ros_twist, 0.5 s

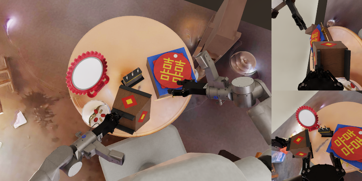R 309 -202 253, 46 62 -63, 37 -78 -50, 63. L 285 37 228, 37 -83 -42, -50 20 -84, 8. Camera 141 28 1176, 22 -8 -97, -35 -94 0

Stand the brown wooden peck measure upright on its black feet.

right_twist: {linear: {x: 0.080, y: 0.051, z: 0.055}, angular: {x: 0.47, y: 0.39, z: 0.38}}
right_gripper: {position: 0.038}
left_twist: {linear: {x: 0.003, y: 0.016, z: 0.034}, angular: {x: -0.36, y: -0.59, z: 0.15}}
left_gripper: {position: 0.000}
